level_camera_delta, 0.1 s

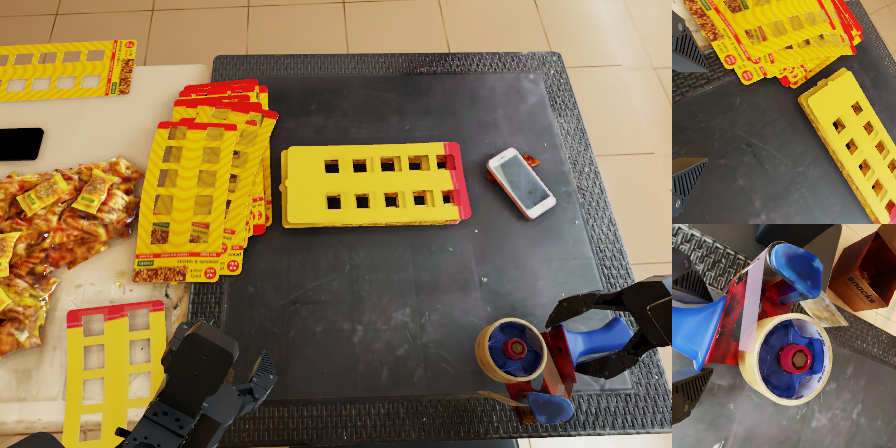R 350 670 85, -47 86 -19, -36 2 93, 60. L -134 596 79, 7 82 57, 86 24 -46, 79. Camera 749, 0 92 39, 100 0 0

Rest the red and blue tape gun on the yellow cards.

R498491504502500500460 L500500500500500500501
